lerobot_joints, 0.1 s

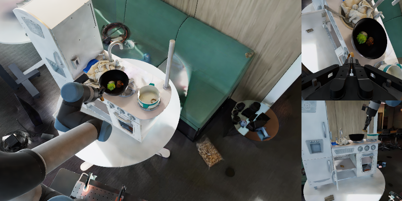R joints -183 -87 131 -165 -86 -56, 521 129 609, 51 5 -86, 71 -59 39, 2. Camera 52 -321 1535, 49 18 -85, 35 -94 0
{"j1.pos": -182.6, "j2.pos": -86.5, "j3.pos": 131.2, "j4.pos": -165.1, "j5.pos": -85.6, "j6.pos": -56.3, "grip.pos": 3}

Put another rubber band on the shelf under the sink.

{"j1.pos": -182.5, "j2.pos": -86.4, "j3.pos": 131.3, "j4.pos": -165.2, "j5.pos": -85.6, "j6.pos": -56.0, "grip.pos": 0}
